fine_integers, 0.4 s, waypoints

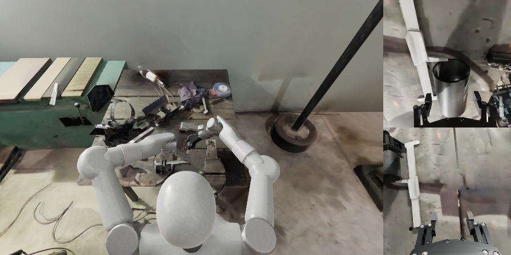R 555 41 93, 2 64 -77, 100 -3 0, 47. L 414 190 52, -3 23 -97, -99 -10 0, 69. Camera -87 -14 1081, 62 2 -79, 2 -100 -2
55515,4057,9273,-18505,-17908,-6760,4702,41358,18960,5201,-22132,19952,2588,6923

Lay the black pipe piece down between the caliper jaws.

55547,3985,9321,-18493,-17920,-6754,4836,41529,18824,3275,-22154,19955,2502,7028
